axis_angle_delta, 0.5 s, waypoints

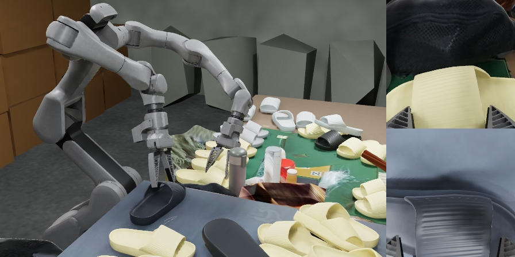R 448 -385 174, 26 -33 -91, 15 94 -30, 101. L 528 -23 59, -16 -57 -81, -99 10 13, 78. Camera 1026 -1664 879, -32 88 -34, 94 34 0

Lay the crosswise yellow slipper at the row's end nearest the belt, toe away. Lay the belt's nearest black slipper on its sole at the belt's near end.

right position: 0.0 0.0 0.0; rotation: 0.19 -0.89 0.41 0.3; gripper: 10.2
left position: -0.1 -0.2 -0.7; rotation: -0.95 -0.29 -0.10 0.7; gripper: 10.5
